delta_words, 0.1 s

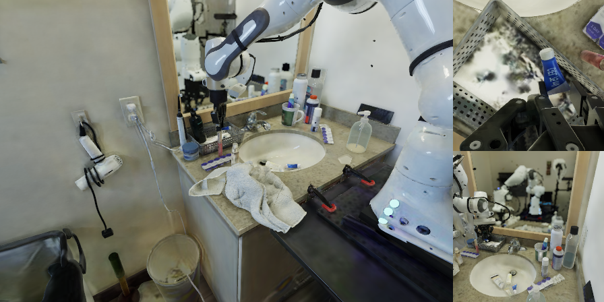R -34 412 874, 2 100 -7, -30 -6 -95, 30. Camera 512, -1 52 85, 100 1 0

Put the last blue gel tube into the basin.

R right 52 up 6 near 4 tipnear 3 ccw 6 tipleft 2 close 30
